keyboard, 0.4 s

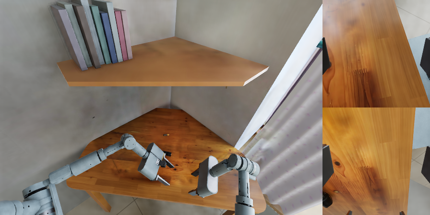R 169 766 286, -32 94 10, -30 0 -95, 88. L 43 756 327, 66 72 -22, -31 -1 -95, 88. Base. Head 0 41. Camera 875, 0 66 76, 100 -1 0

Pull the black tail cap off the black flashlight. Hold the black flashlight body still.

R> x1 B 19 3 0.5
